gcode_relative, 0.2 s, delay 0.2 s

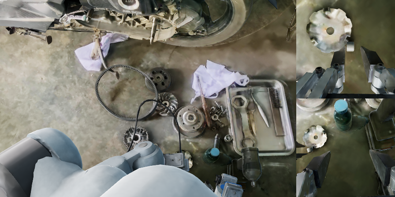R 290 -54 175, 41 22 -88, 47 -88 0, 60. L 249 76 48, 25 -24 -94, -69 -72 0, 23. Camera 74 48 1208, 25 24 -94, 69 -73 0

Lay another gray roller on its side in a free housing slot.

T1 G91 G1 X0.0 Y0.0 Z0.0 A0.0 B0.0 C0.0 S60.2
T2 G91 G1 X1.6 Y0.1 Z-10.7 A0.0 B0.1 C-1.9 S23.9
